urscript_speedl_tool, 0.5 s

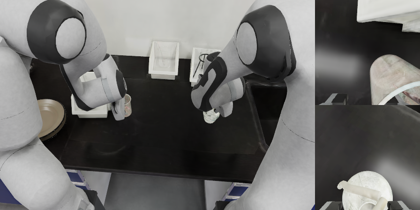R 250 715 635, 15 99 8, 46 0 -89, 46. L -149 735 634, 18 98 2, -10 0 100, 34. Camera 811, 1 75 67, 100 -1 0

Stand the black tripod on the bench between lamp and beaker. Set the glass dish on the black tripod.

speedl(in_tool([0.016, -0.008, -0.108, 0.00, -0.02, 0.05]), a=5) # right
rq_move(104) # right
speedl(in_tool([-0.005, 0.001, -0.088, 0.01, 0.00, 0.00]), a=5) # left
rq_move(142) # left
